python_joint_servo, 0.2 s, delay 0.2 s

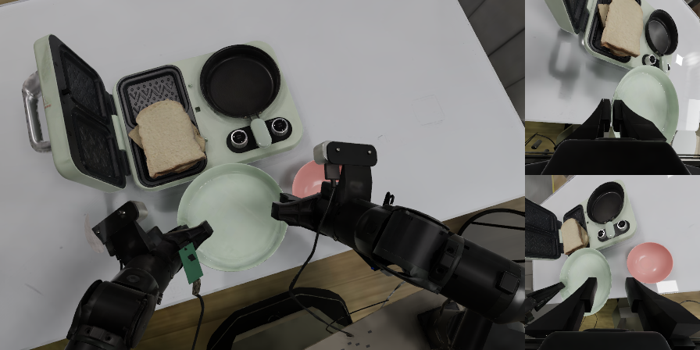R joints 41 76 -64 -12 51 66, 269 -86 211, 48 24 -84, -22 -90 -38, 42. L joints -36 78 -54 2 41 -50, 281 114 157, 42 -23 -88, 19 -92 34, 2. Camera 175 12 763, 26 -8 -96, -29 -96 1
right.servo_j([0.723, 1.326, -1.122, -0.207, 0.887, 1.153])
right.gripper.move(0.042)
left.servo_j([-0.626, 1.364, -0.943, 0.030, 0.709, -0.868])
left.gripper.move(0.002)

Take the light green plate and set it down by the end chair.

right.gripper.move(0.041)
left.servo_j([-0.644, 1.389, -0.998, 0.092, 0.654, -0.944])
left.gripper.move(0.000)
